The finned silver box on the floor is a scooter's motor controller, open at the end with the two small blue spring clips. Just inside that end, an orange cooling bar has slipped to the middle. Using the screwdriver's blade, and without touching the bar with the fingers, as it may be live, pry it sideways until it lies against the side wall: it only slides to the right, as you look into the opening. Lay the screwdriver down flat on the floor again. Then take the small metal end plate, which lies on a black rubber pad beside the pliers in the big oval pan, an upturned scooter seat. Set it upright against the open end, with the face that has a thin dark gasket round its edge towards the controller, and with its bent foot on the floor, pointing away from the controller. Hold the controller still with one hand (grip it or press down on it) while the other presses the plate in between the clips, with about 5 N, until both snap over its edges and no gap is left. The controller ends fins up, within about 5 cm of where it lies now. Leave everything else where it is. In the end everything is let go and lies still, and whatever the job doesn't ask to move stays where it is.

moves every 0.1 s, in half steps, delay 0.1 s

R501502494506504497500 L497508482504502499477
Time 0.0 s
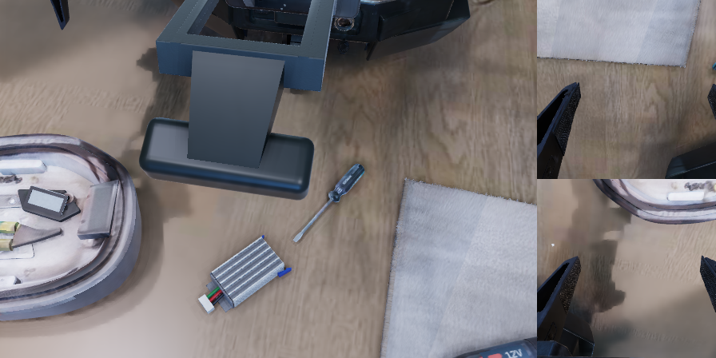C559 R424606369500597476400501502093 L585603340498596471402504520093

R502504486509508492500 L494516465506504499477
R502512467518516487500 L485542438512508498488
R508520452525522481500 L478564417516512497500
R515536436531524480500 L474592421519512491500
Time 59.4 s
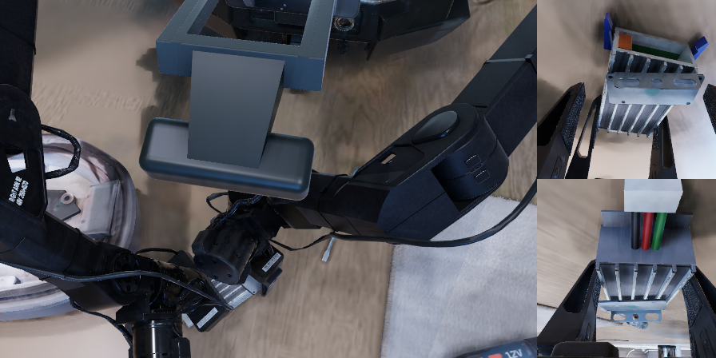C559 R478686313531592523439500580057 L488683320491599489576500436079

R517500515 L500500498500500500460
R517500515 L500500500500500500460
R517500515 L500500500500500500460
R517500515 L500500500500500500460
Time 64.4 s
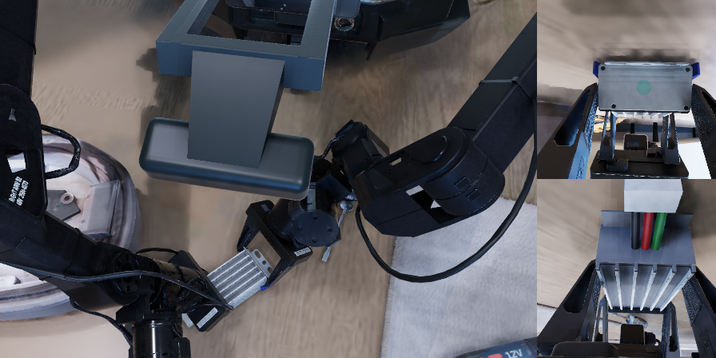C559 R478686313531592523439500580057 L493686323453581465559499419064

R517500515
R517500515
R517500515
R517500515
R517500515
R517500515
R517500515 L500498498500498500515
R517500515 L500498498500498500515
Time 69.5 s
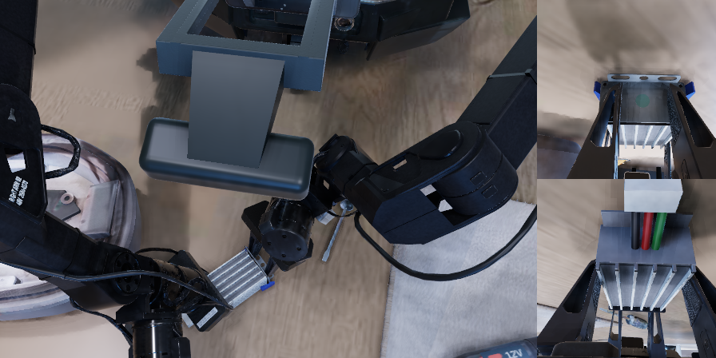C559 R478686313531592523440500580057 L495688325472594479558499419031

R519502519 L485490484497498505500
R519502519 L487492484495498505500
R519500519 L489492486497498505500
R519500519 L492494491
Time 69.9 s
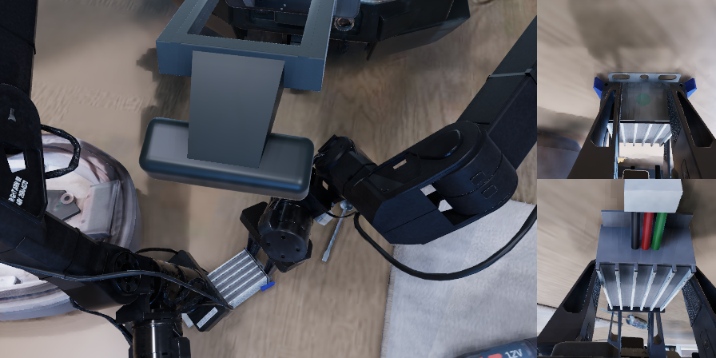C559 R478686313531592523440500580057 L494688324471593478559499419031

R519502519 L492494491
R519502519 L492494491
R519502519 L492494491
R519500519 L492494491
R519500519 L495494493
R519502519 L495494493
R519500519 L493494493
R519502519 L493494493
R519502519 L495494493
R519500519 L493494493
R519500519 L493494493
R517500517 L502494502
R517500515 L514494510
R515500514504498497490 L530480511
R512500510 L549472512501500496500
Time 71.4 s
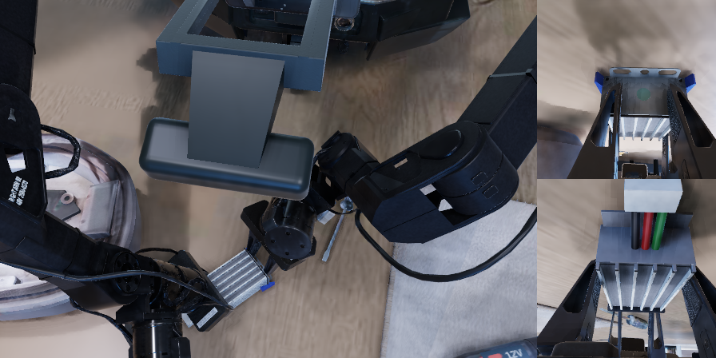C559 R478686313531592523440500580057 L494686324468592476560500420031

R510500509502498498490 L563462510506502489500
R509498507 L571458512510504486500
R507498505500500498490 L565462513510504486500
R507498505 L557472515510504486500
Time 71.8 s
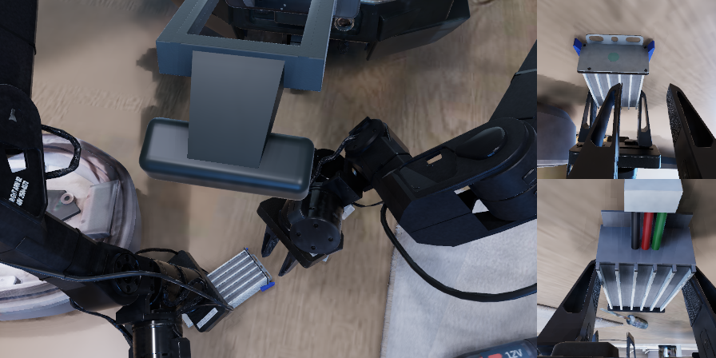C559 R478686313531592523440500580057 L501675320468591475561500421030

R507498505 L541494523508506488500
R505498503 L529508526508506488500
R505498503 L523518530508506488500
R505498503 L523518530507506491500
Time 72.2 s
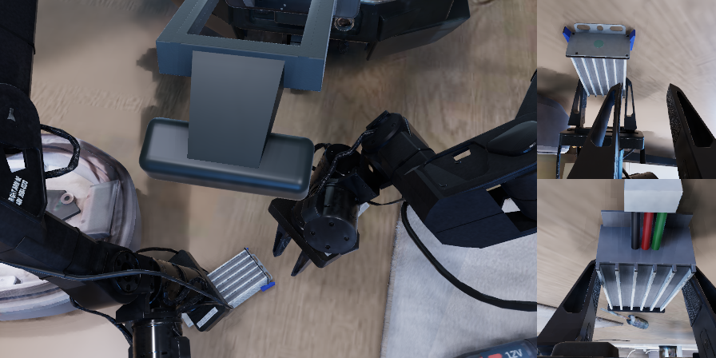C559 R478686313531592523440500580057 L505671319469592476561500421030

R505498503 L523518527507504491500
R505498503 L523518528506506489500
R505498503 L518514521505504493500
R505498503 L513510514503502495500
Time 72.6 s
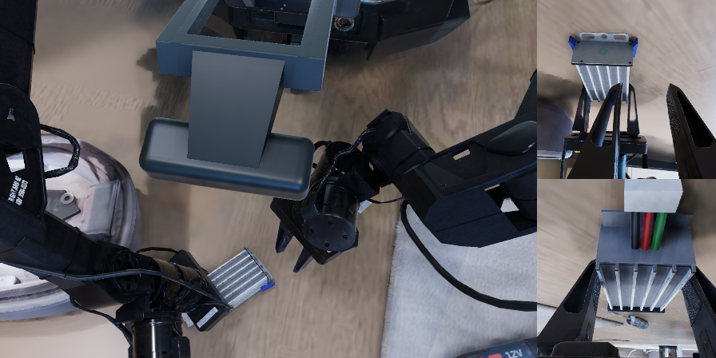C559 R478686313531592523440500580057 L506671321471593478560500420030

R505500503 L507506507
R505500503 L503502504
R503500504
hold
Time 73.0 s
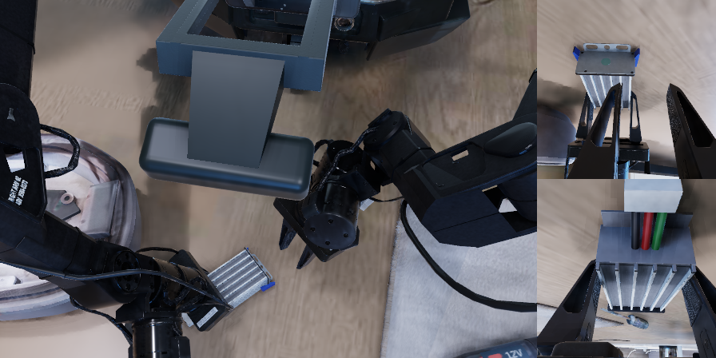C559 R478686313531592523440500580057 L507672322472594479560500420030

hold
R502500502500500500518
R500498500500500500518
R500490500500500500514
R496478487
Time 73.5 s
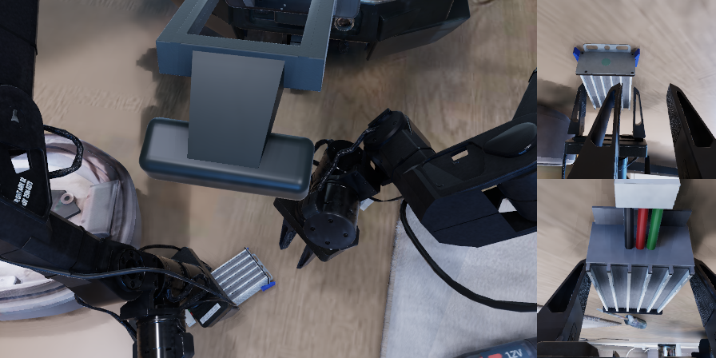C559 R479687315531592525439499579072 L507672322472594479560500420030

R495444481
R494414477
R494406475
R492416475
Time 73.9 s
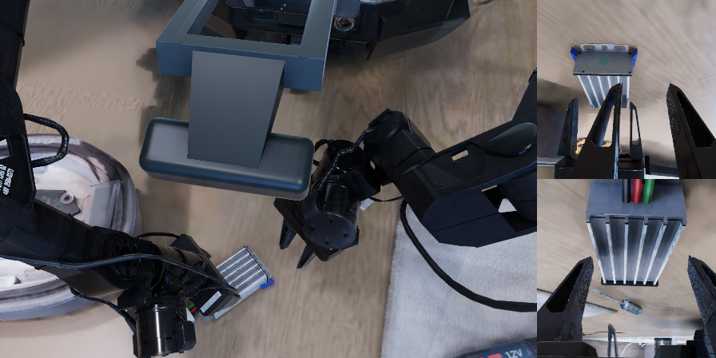C559 R479678316531591526438499579073 L507672322472594479560500420030

R493450481
R493476483
R491488485
R492490487
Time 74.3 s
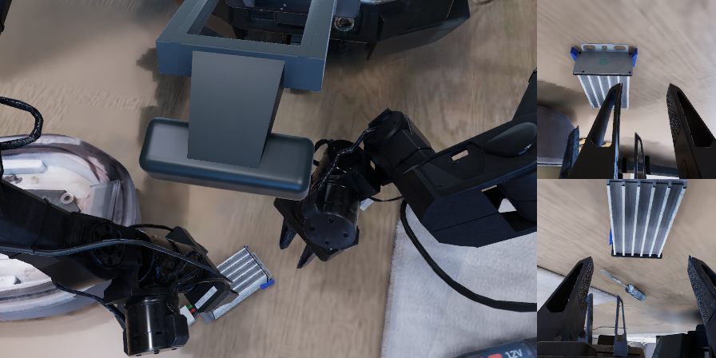C559 R479670315532592524439501579073 L507672322472594479560500420030

R493490485
R493492483
R496494487
R496494490
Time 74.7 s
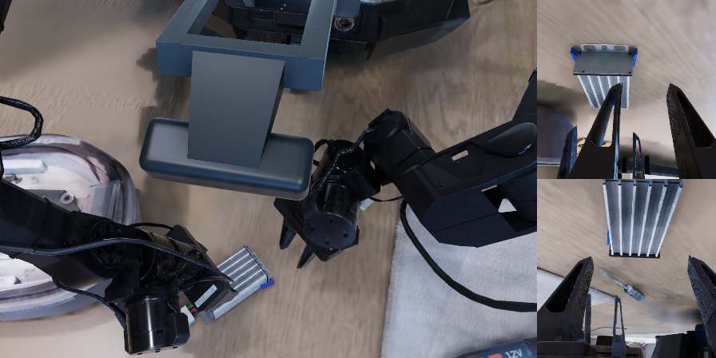C559 R479670315531592524439500579073 L507672322472594479560500420030

R497496492
R499498496
hold
hold
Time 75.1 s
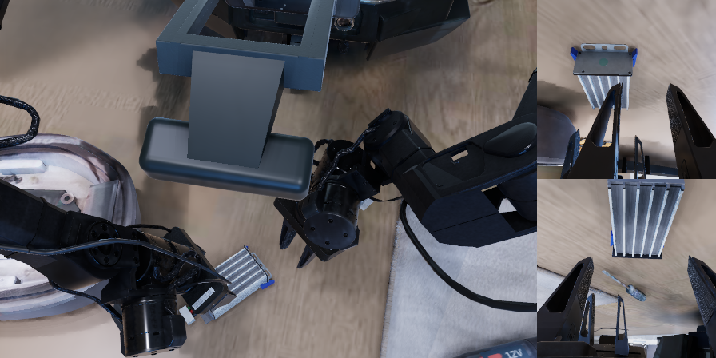C559 R478669314531592523439500579073 L507672322472594479560500420030

hold
hold
hold
hold
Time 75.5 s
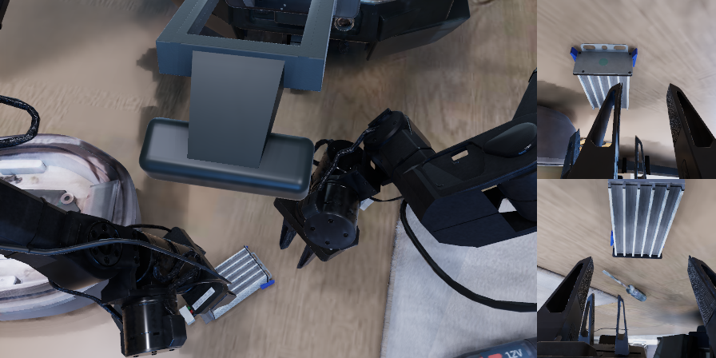C559 R478669314531592523439500579073 L507672322472594479560500420030

hold
hold
hold
hold
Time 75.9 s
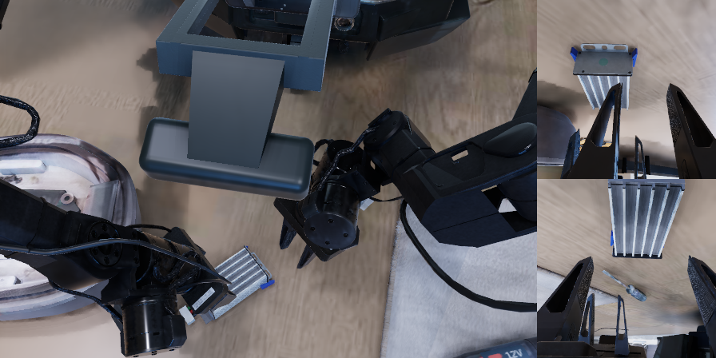C559 R478669314531592523439500580073 L507672322472594479560500420030

hold
hold
hold
hold
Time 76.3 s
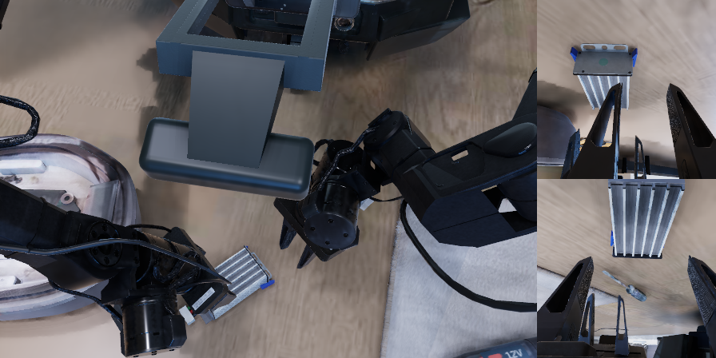C559 R478669314531592523439500580073 L507672322472594479560500420030

done
